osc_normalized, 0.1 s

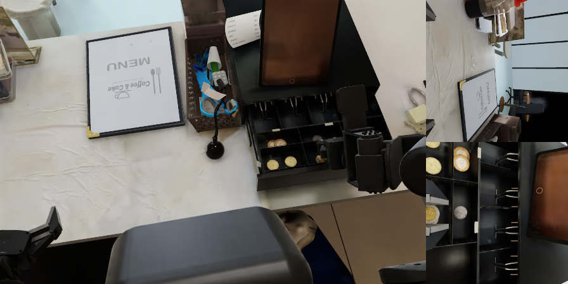R 399 -300 93, 59 0 -81, 1 -100 1, 25. L 338 317 146, 95 -15 -27, -15 -99 0, 107. Camera 7 -9 891, 48 -5 -88, -14 -99 -2

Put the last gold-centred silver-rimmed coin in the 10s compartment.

[0.001, 0.001, -0.055, -0.001, -0.003, -0.001, 1.00, 0.000, 0.000, 0.000, 0.000, 0.000, 0.000, -1.00]
